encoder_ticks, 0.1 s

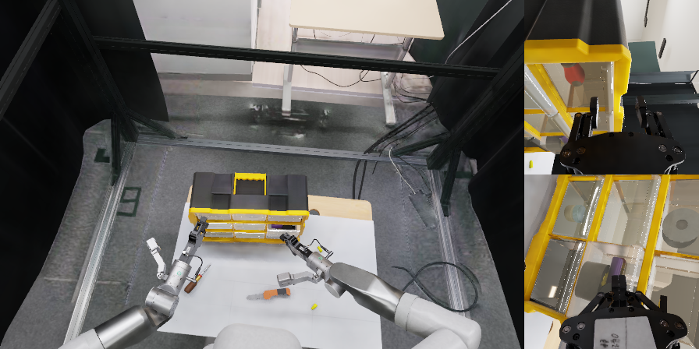R joints 73 55 -111 -109 -17 11 -6, 454 -45 191, 59 70 -40, 26 31 91, 0. L joints 17 69 26 -128 -145 -28 -21, 433 221 300, 96 -27 1, -1 0 100, 44. Camera 56 15 1346, 48 3 -87, 10 -99 2
2875,2671,782,811,1852,2169,1975,0,2241,2835,2345,592,403,1727,1808,44

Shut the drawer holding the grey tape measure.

2879,2655,789,837,1859,2158,1978,0,2241,2835,2345,592,403,1727,1808,45
